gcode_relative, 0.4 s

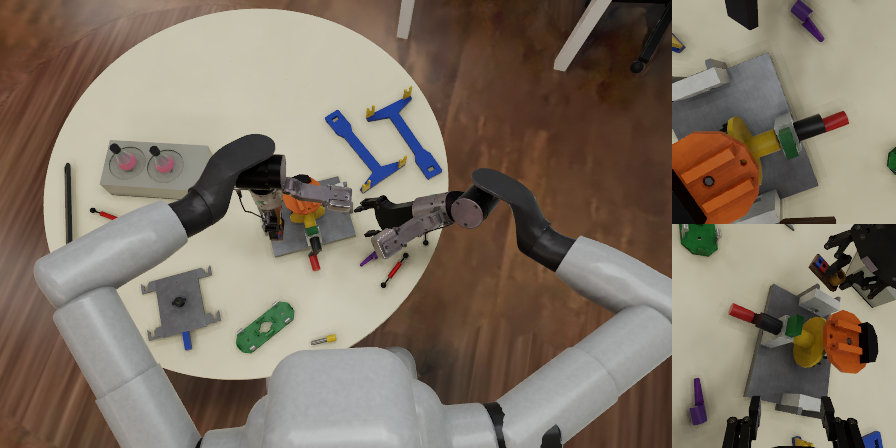R 416 -92 166, 20 70 -68, 79 30 54, 51. L 446 97 148, 0 0 -100, -98 18 0, 19. Camera 63 -4 1176, 33 -2 -94, -11 -99 -2

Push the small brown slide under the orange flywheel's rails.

T1 G91 G1 X0.0 Y0.0 Z0.0 A0.0 B0.0 C0.0 S51.1
T2 G91 G1 X5.8 Y-33.0 Z0.0 A0.0 B0.0 C0.0 S0.0
